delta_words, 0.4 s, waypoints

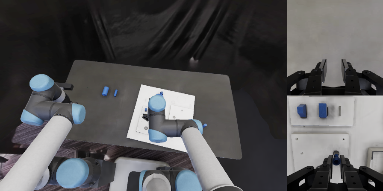R 71 889 259, 1 100 0, 97 -1 -22, 12. L -396 812 309, 1 100 0, 100 -1 -10, 25. Camera 951, 2 90 44, 100 -2 0

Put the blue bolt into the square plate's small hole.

R down 5 away 1 tipaway 0 close 11 L right 0 tipaway 0 close 1
